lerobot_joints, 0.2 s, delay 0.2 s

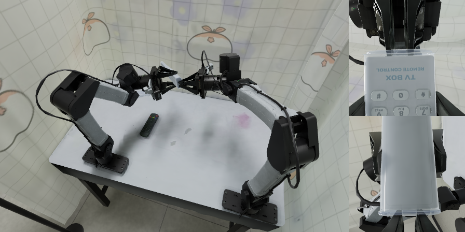R joints 35 89 73 -8 -57 76, 264 47 314, -8 97 -22, -11 -23 -97, 13. L joints -14 83 33 71 60 64, 297 87 300, 25 -95 18, -9 -21 -97, 51. Camera -295 -103 812, 61 20 -77, 31 -95 1
{"right_j1.pos": 35.0, "right_j2.pos": 89.5, "right_j3.pos": 73.3, "right_j4.pos": -8.3, "right_j5.pos": -57.3, "right_j6.pos": 76.1, "right_grip.pos": 13, "left_j1.pos": -13.8, "left_j2.pos": 83.3, "left_j3.pos": 33.5, "left_j4.pos": 71.2, "left_j5.pos": 59.7, "left_j6.pos": 63.5, "left_grip.pos": 51}

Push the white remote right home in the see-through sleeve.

{"right_j1.pos": 34.9, "right_j2.pos": 87.3, "right_j3.pos": 71.9, "right_j4.pos": -9.2, "right_j5.pos": -56.7, "right_j6.pos": 75.6, "right_grip.pos": 12, "left_j1.pos": -13.6, "left_j2.pos": 84.4, "left_j3.pos": 34.3, "left_j4.pos": 71.9, "left_j5.pos": 61.1, "left_j6.pos": 62.9, "left_grip.pos": 10}
